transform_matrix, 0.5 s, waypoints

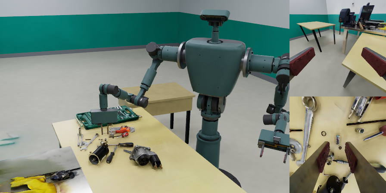R 488 -508 56, 1 1 -100, -60 80 0, 25. L 514 417 180, 96 -1 -26, -1 -100 0, 86. Base. Camera 1751 476 862, -82 -46 -34, -49 87 0
right matrix: -0.798 -0.602 0.006 0.488 -0.602 0.798 0.006 -0.508 -0.008 0.001 -1.000 0.056; gripper: 0.025
left matrix: 0.263 -0.006 0.965 0.514 -0.001 -1.000 -0.006 0.417 0.965 0.000 -0.263 0.180; gripper: 0.086
base: 0.000 0.000 0.000

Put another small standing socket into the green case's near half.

right matrix: -0.798 -0.602 0.006 0.486 -0.602 0.798 0.006 -0.509 -0.008 0.001 -1.000 0.034; gripper: 0.024
left matrix: 0.263 -0.008 0.965 0.515 -0.001 -1.000 -0.008 0.417 0.965 0.001 -0.263 0.180
base: 0.000 0.000 0.002
